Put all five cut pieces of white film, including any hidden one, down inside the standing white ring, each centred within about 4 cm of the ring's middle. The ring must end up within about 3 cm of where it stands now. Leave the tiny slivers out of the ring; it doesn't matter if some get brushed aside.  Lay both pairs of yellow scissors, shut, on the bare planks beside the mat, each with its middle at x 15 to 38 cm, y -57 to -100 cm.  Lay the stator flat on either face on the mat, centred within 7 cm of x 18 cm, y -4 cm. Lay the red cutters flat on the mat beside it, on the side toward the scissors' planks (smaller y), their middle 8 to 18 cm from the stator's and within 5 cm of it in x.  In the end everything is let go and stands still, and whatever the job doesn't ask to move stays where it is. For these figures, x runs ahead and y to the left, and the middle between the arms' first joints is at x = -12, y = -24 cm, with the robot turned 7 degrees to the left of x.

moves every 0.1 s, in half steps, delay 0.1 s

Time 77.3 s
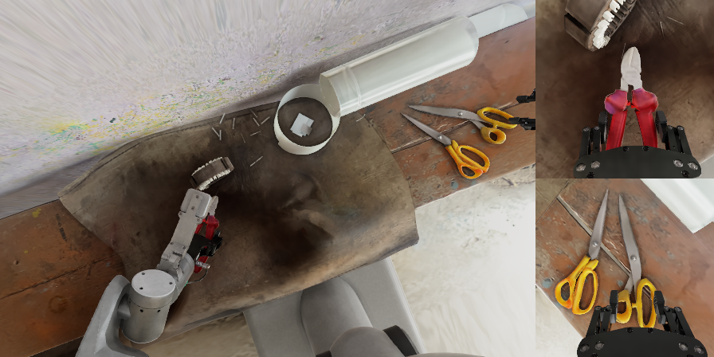C585 R631663298454586519538500593041e656567216 L467678235510594532595501469056e440588144

L635510549503498499490
L626518553
L622524552
L593528544501500498490
L573528536
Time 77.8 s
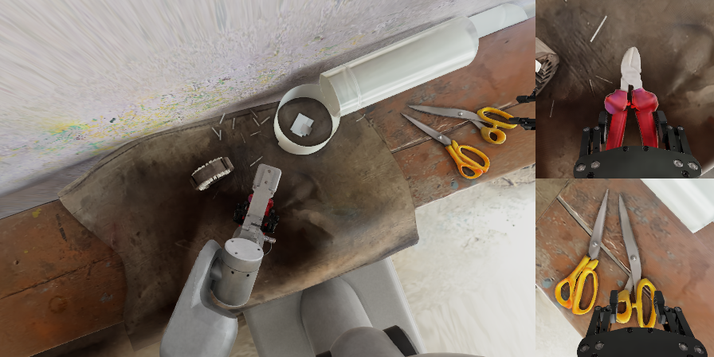C585 R631663298454586519538500593041e656567216 L497683247510594532596500470056e460602155

L545528525
L535526515
L517524507
L511520506e497498516
L506510502500500500514e492498512
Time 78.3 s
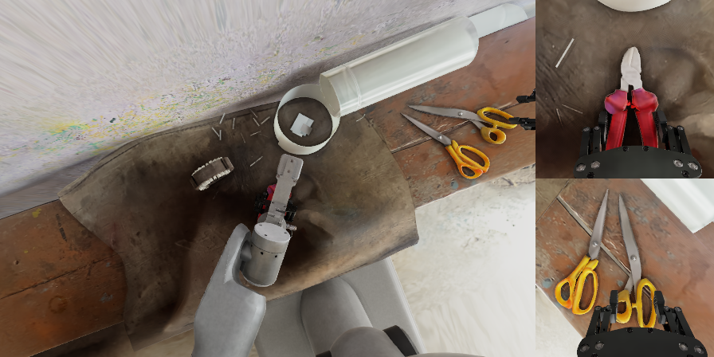C585 R631663298454586519538500593041e656567216 L506690251510594532596500471056e468605161

L501502503500500500514
L502502501500500500512
hold
L503502497
L505500497
